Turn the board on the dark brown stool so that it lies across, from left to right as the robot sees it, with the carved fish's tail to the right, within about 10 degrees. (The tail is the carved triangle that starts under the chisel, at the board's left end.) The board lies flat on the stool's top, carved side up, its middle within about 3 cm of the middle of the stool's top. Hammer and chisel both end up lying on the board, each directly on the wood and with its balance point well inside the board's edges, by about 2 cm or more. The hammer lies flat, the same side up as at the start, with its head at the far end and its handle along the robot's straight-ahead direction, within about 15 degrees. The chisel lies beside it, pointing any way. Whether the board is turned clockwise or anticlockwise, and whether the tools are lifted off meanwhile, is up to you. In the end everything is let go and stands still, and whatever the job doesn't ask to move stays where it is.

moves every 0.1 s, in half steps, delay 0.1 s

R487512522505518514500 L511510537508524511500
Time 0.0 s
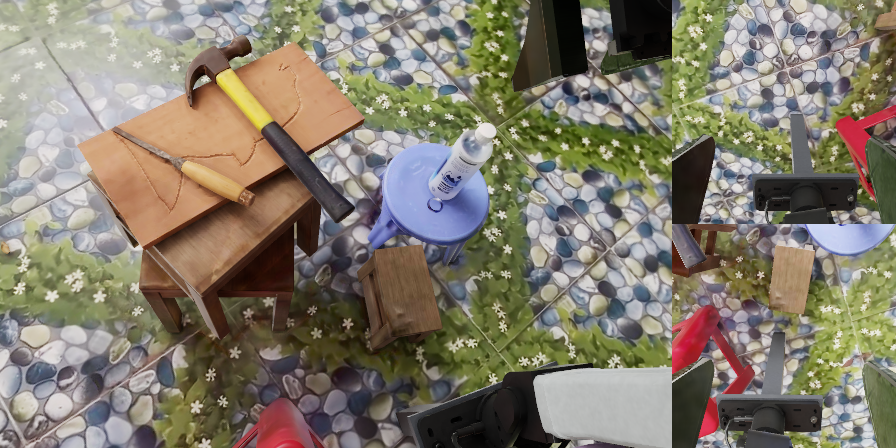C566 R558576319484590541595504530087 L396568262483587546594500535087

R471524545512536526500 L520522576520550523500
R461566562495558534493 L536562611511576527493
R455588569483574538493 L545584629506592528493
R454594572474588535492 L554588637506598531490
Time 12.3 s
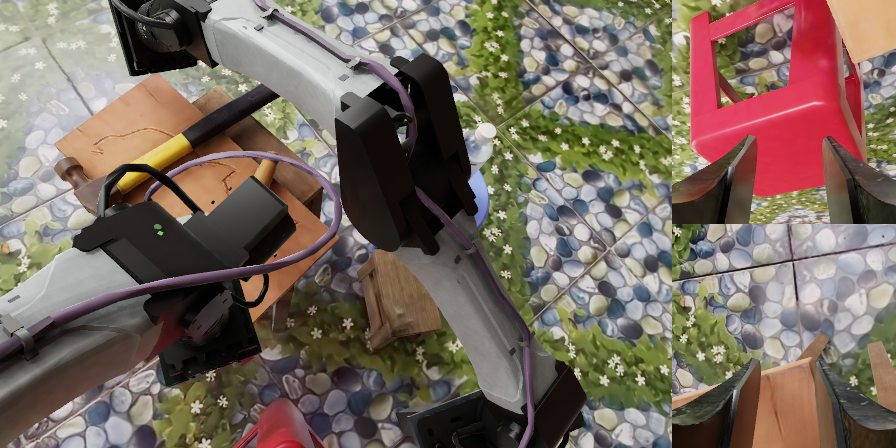C566 R450641362450572548583526549032 L491635265500600502593499537038

R494500515506496505500 L483502498502496506500
R538484484491498492505 L447484500498492507500
R584468452475498477505 L410466503493488508500
R616450425464504472507 L374450533500482503500
R630414417463510478500 L358442557508480497500
R630406399464518485500 L372440609532488486504
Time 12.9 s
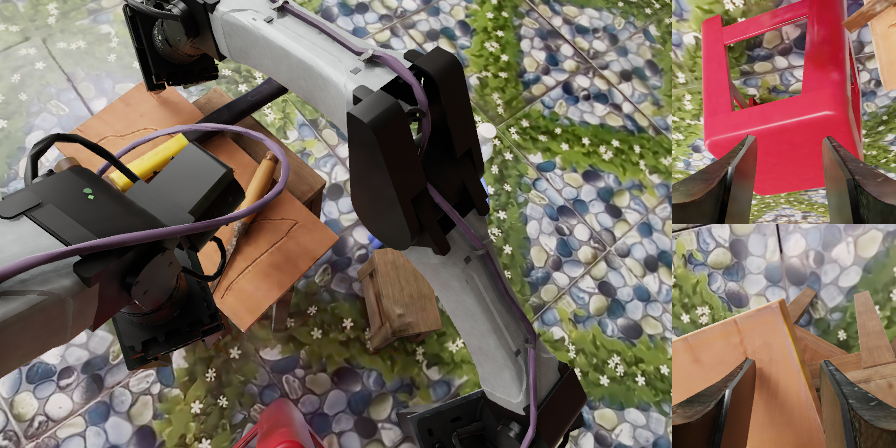C566 R461643355460583538587522545039 L479631271500600502589500546038

R626424385462524486500 L392444649550498480500
R625456367457530483500 L406468671558510487505
R623478361454532479500 L416484687561518491500
R619488362459536476500 L445486702566528498500
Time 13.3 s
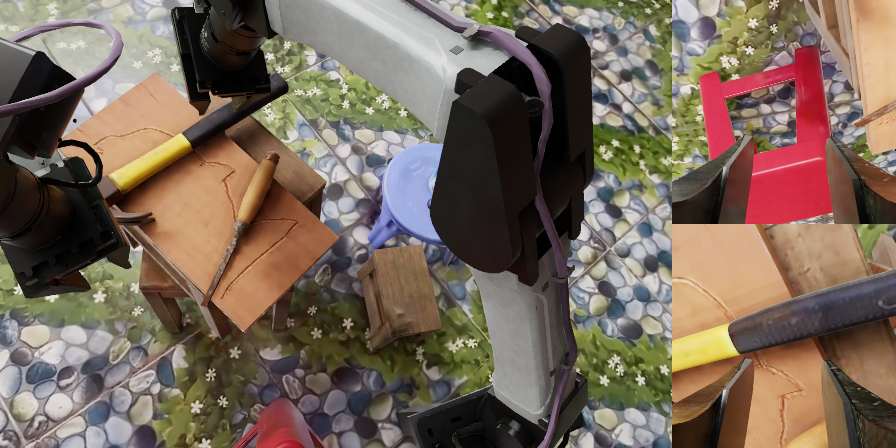C566 R480632338472592526593519531040 L457624290504598520584486553042

R613488364468536474500 L467498708568534504500
R583486364480536477507 L501504713570542510505
R555490361488534481507 L521500717574544512505
R511498356500528487507 L532496724575544516505
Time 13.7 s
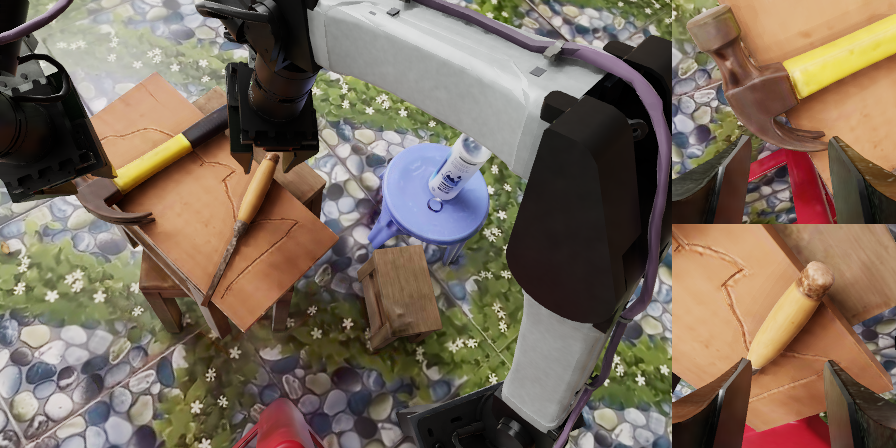C566 R496632317487598513599512512044 L451625317506589545590476536046

R486504355507524492500 L536494723577542519500
R481510356512522493505 L534496717577538525500
R481510359515522496500 L529498711575534529500
R491510369515520494505 L529500694569530528505
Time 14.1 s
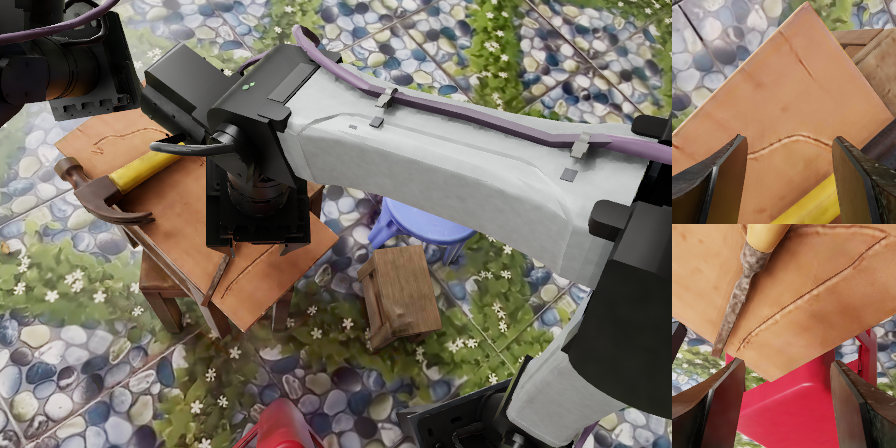C566 R495635291495599512600504507051 L455629346509573568597477512049

R498508378515516494500 L530500678565526529505
R505504414512514496500 L521496634551518524500
R517500440509512496500 L516490601542512519500
R521494474508512497500 L510484560530508513500
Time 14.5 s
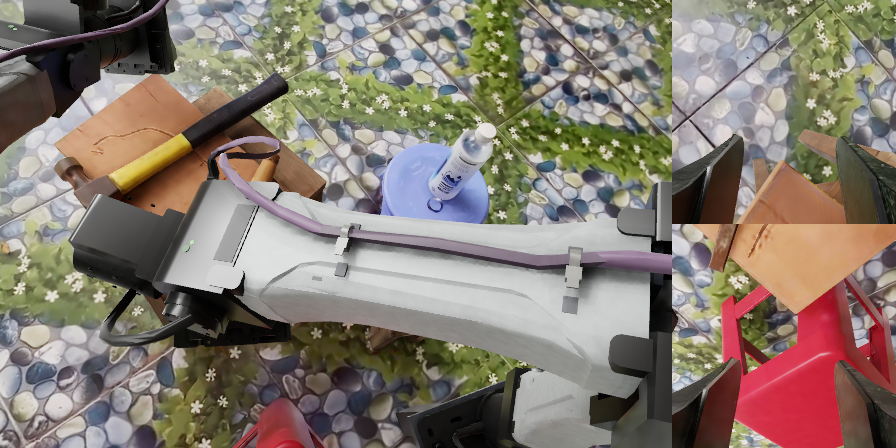C566 R492638270499599516600500506055 L459634368512557581599486495053

R522492496508510497500 L507480542523504507500
R515494504505506496500 L505478526518502504500
R508498501502502499500 L504480519513502500500
R508498501 L503484518513500500500
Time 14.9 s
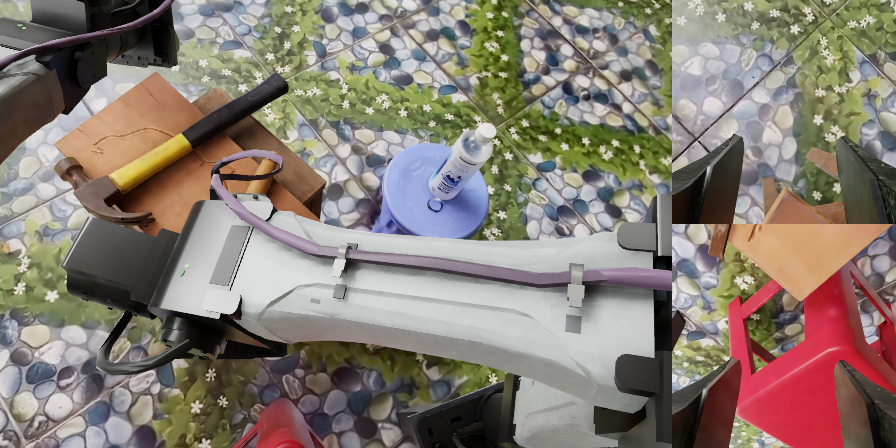C566 R491638269499598518600501502055 L459633371512554583599490492053

R508498501 L505484516513500500500
R508496501 L505484516513502500500
R508496501 L505484516513502500500
R508496501 L505484516513500500500
R507496500 L505484516513502500500
R507496500 L505484516513500500500
R508496501 L505484516513500500500
R508496501 L505484516513502500500
R508498501 L505484516513502500500
R507498500 L505484516513500500500
R508496501 L505484516513502500500
R508498501 L505484516513502500500
R499528508504500502500 L501524514507500500500
R489560516506498505500 L498564511502498499500
R495584516508498504500 L497588512499498498500
R502598516507496500500 L498608511499496498500
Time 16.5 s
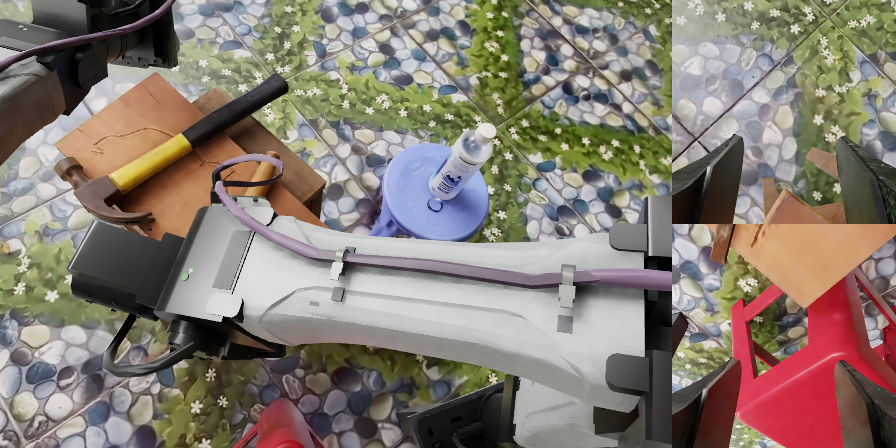C566 R491641269497598518600502502055 L459635371512554583599490492053

R508588521505496496500 L500612490487496500500
R509572526505496496500 L501598472480496500500
R500500500500500500500 L500500500500500500500
R500500500 L500500500
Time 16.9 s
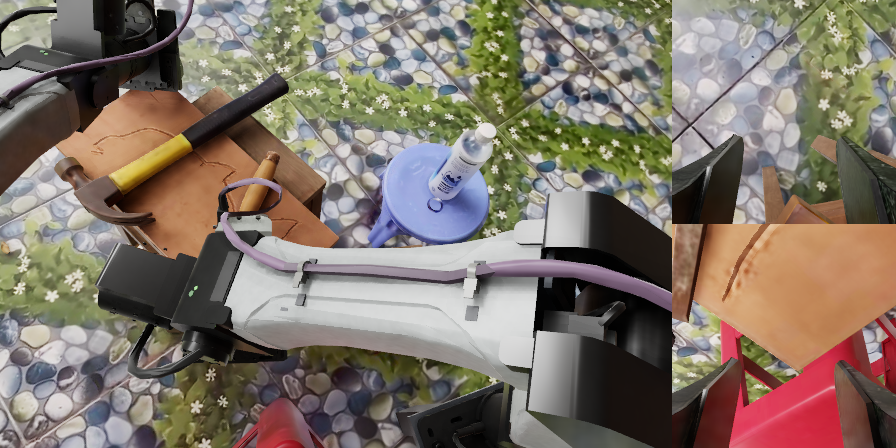C566 R492652270499598518600501503055 L459646370512559580599489493054

R500496497
R503496500
R503496500
R498502514501498502500 L502522486488498501500
R493508528 L503542470477496500500
R496508541504496499491 L505544466473496501491
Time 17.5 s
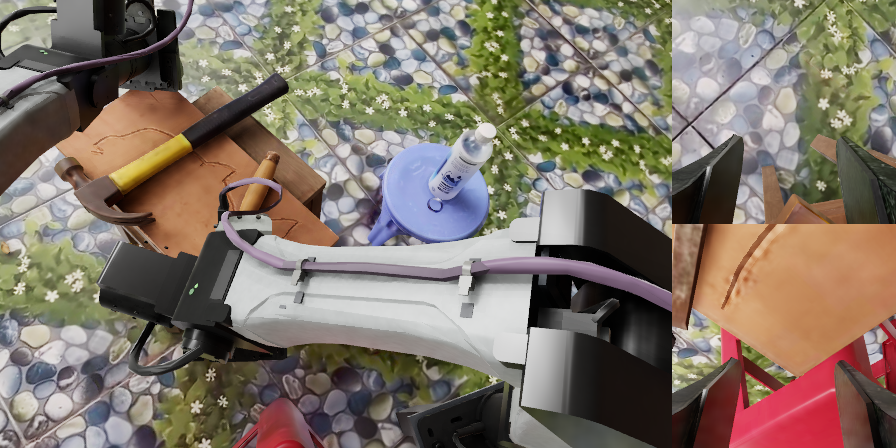C566 R492653270499598518600501502055 L459645369512560579599489493054

R498508554507494500491 L503546465471494502491
R518498557511488492486 L493522470476490498485
R539490555514482482491 L481500474481486494491
R560488563519474476493 L469512463474480489492
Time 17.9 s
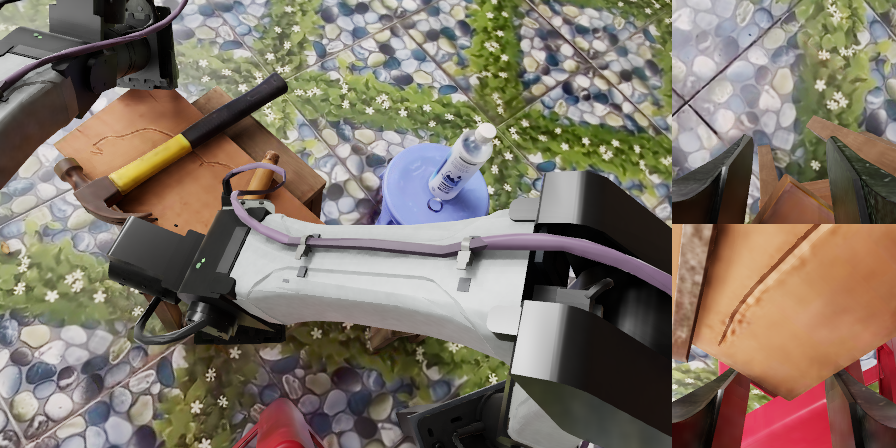C566 R493653274500598518600499504042 L459644367511565575599488496040

R579488578523468470500 L463522451469476486500
R582488598526460478500 L451524439462468479500
R577488612528454487500 L446526423455464474500
R574488612522446496500 L446528405448456471500
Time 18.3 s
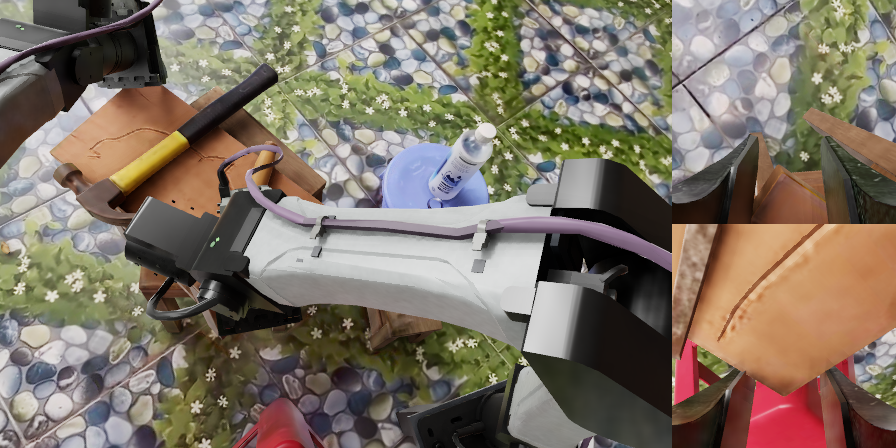C566 R501652279504598519598492520037 L454644366508569572598481508036

R564488605516440501500 L448530394443452468500
R556488603514434505500 L453532382439446466500
R551488604512428506500 L461534372438444464500
R539484611512426506500 L465534361435440464500
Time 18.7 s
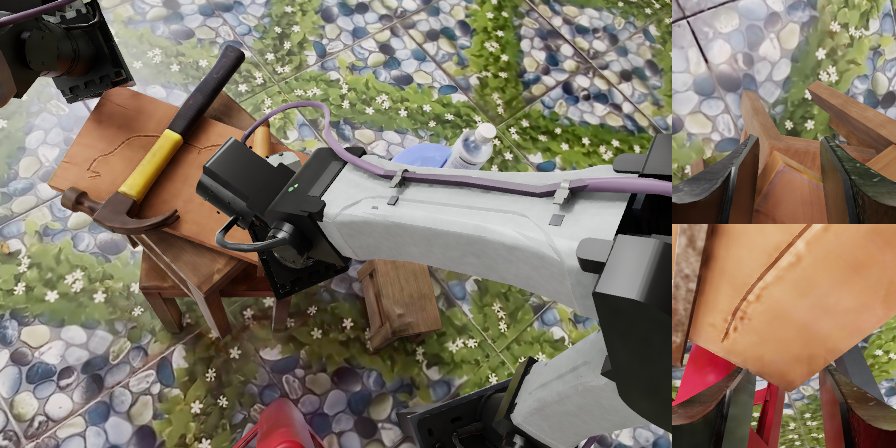C566 R513651291500598520590491543037 L444644358503579561589470535035

R527480618515424506500 L470534355432436466500
R516486614513424508500 L479530356433436471500
R512492612512424506500 L486528355434438472500
R509496598506430505500 L491524359439442479500
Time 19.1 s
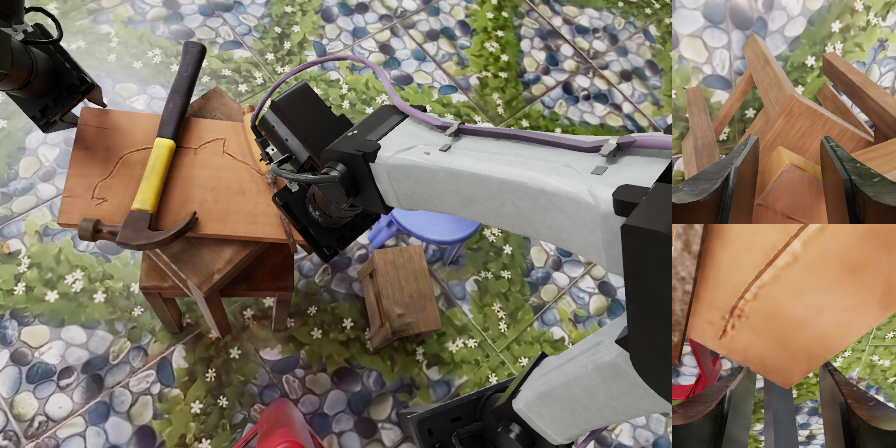C566 R522650304494598518572492569037 L436645347499590544567467566035

R508500584501434502500 L493522362440446483500
R504502575502442503500 L497520374444452489500
R500502570504448502500 L501518382448458491500
R497502565505454504500 L506516388452464493500
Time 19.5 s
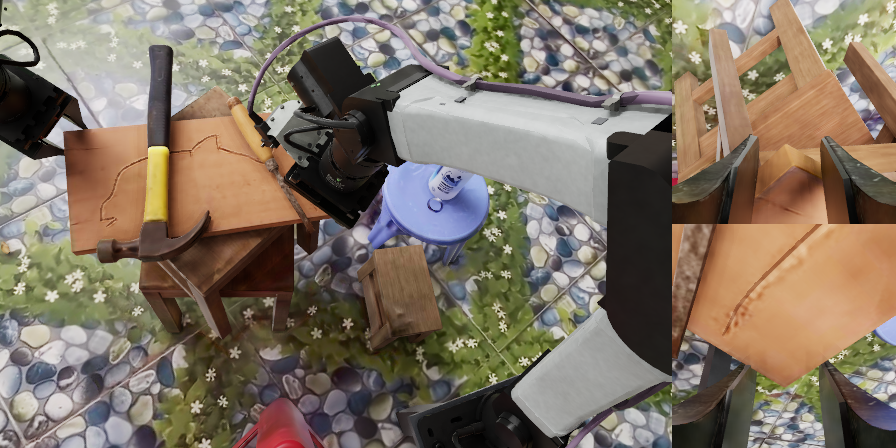C566 R525650314489598514551494586037 L431646336497596529544475587035

R493502563505460504500 L508514391455468494500
R492502559506466505500 L511514399458474494500
R491504554506470505500 L513512405461478495500
R498496537506476508500 L510510420468488494500
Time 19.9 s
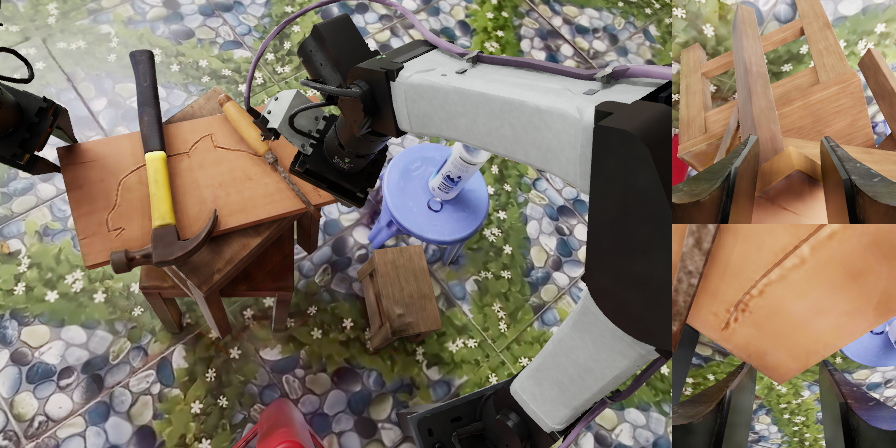C566 R526649320487599511536494593037 L430647330496598519528483594035

R504488522504482509500 L505506431474494495500
R519492488493496508500 L494482462488512497500
R531494459480508507500 L483458490500526497500
R538476454479514506500 L483426480498548501500
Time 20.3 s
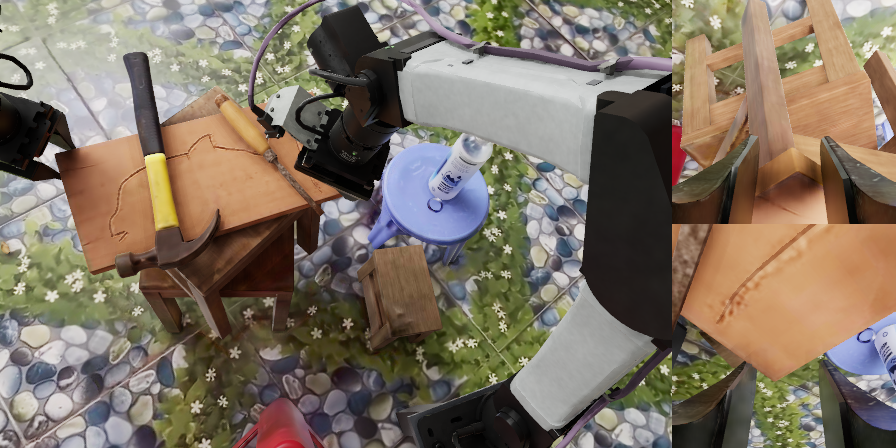C566 R527649322485598509531496595037 L430647328496599516526485596035

R541456449478516504500 L480396467495562504500
R533432465489518506500 L501386462497588510508
R527418479498518507500 L522388456499612516508
R528422487506526505500 L541404454500632523512
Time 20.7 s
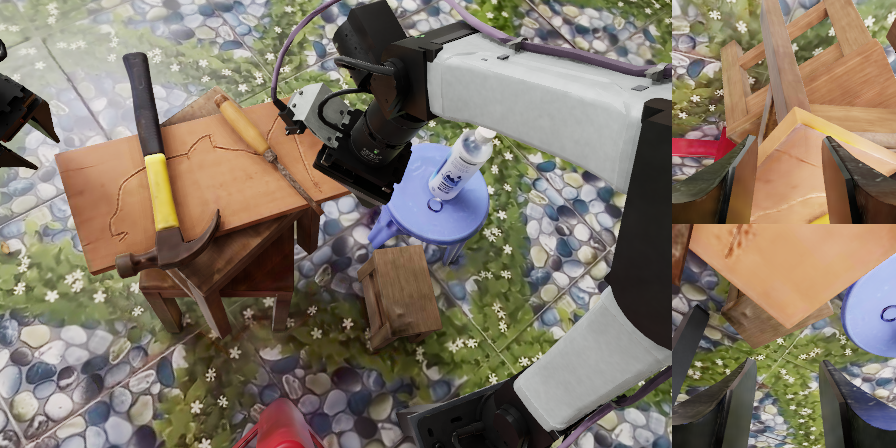C566 R533644318485599504538502593037 L428636326497599517553488584039

R530430490512534506500 L552414456503646528508
R526434501518540511500 L561430461502654529511
R522436509525546516500 L557442469505656529506
R524442505523548517505 L548460474502656529509
